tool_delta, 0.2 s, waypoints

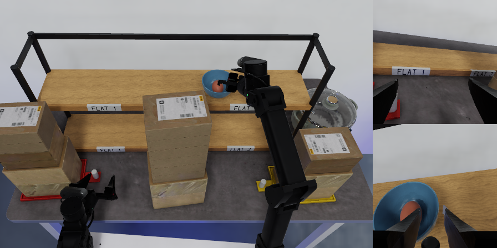R 186 697 723, -14 53 83, 98 21 3, 31. L -280 955 491, 22 15 96, 96 -20 -18, 91. Camera 1084, 2 79 61, 100 -2 0

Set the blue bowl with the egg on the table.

R499500502500500500499
